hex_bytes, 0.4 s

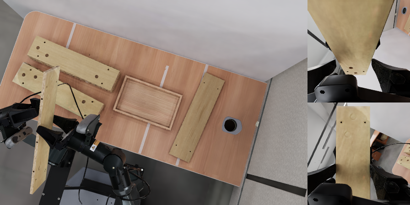R -306 1047 72, -87 -7 49, 15 91 39, 91. L -322 1028 116, 95 -24 20, 15 91 38, 99. Camera 1521, 0 99 13, 100 0 0

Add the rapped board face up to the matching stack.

8008008008008008007DC8078027FF800800800001
